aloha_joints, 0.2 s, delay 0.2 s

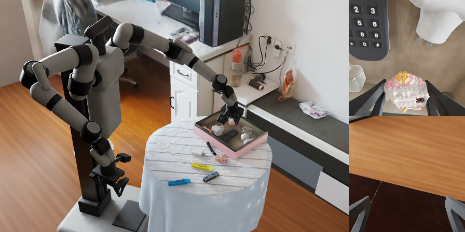R joints -75 102 -90 -109 3 8 -58, 247 -453 179, -1 0 -100, 98 -22 -1, 89. L joints -53 35 -61 -58 -33 -2 -64, 537 322 46, 7 21 -98, -94 34 1, 47. Camera 846 -1387 1249, -29 77 -56, 94 35 0
[-0.934, 0.619, -1.059, -1.010, -0.573, -0.042, -1.115, 0.52, -1.310, 1.777, -1.567, -1.901, 0.060, 0.131, -1.015, 0.99]

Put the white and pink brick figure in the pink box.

[-0.905, 0.587, -1.035, -0.965, -0.607, -0.055, -1.082, 0.45, -1.310, 1.777, -1.567, -1.901, 0.060, 0.131, -1.015, 0.99]
